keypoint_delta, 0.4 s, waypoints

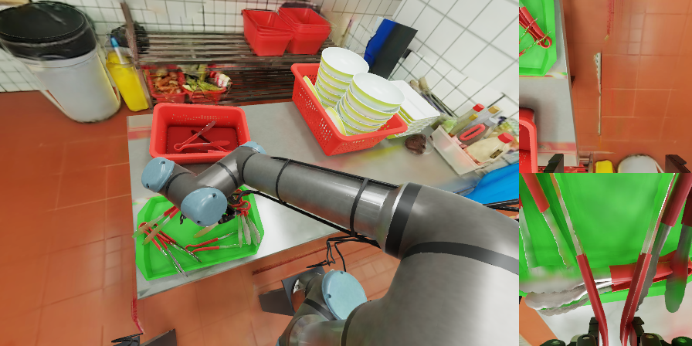R 31 644 273, 60 79 13, -14 -5 99, 29. L -437 341 159, -15 88 45, -94 1 -34, 87. Camera 776, 14 83 54, 99 -17 0

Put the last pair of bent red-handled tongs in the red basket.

R527412577471516513483519456 L500500500496500499504500502
